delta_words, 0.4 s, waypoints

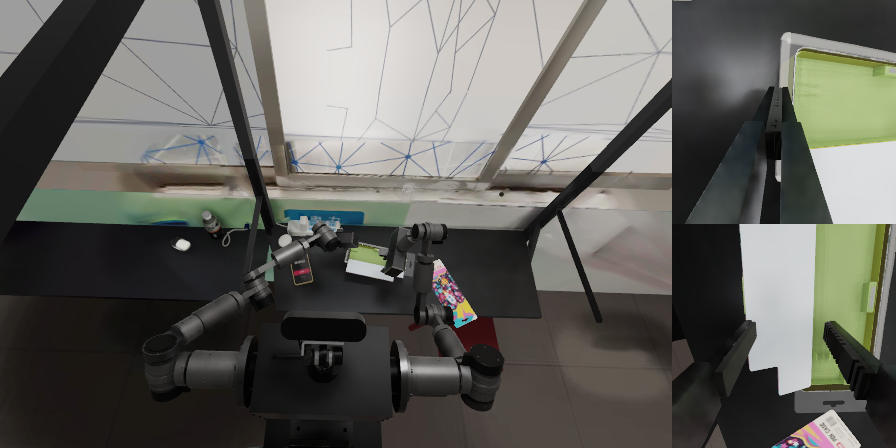R 218 1236 575, -19 98 9, 23 -5 97, 47. L 77 1304 679, 35 91 23, 93 -32 -17, 0. Camera 1361, 2 85 52, 100 -3 0

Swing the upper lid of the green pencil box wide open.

R right 13 down 5 away 20 tipnear 2 tipleft 1 close 5 L left 3 down 2 away 1 tipnear 1
